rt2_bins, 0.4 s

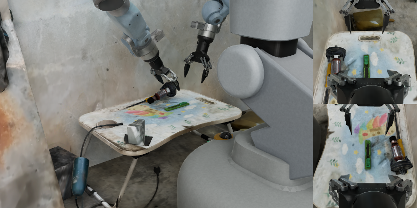R 479 -188 105, -1 34 -94, 100 0 -1, 102. L 480 -66 99, -1 -57 -82, -100 2 0, 103. Camera -593 865 581, 73 -58 -37, -62 -78 0

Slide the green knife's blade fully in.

1 128 128 128 128 128 128 1 128 128 128 128 128 128 0
